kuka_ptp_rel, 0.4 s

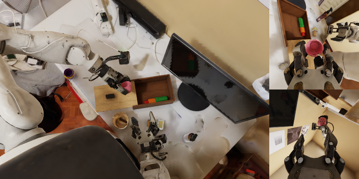R joints -86 -59 45 -116 82 14 -3, 303 82 194, 47 87 -14, -83 38 -41, 73. L joints 58 -8 -25 -106 -9 -33 -16, 325 222 164, 31 -83 -47, -48 -56 67, 54. Camera 200 -2 1041, 17 22 -96, 79 -61 0

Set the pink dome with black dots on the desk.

R: PTP_REL {A1 -0.48, A2 -0.46, A3 0.26, A4 1.59, A5 2.40, A6 0.24, A7 3.17}
R: GRIP(74.8)
L: PTP_REL {A1 -0.23, A2 -2.14, A3 -0.10, A4 -0.93, A5 -1.54, A6 0.55, A7 -0.49}
L: GRIP(13.3)
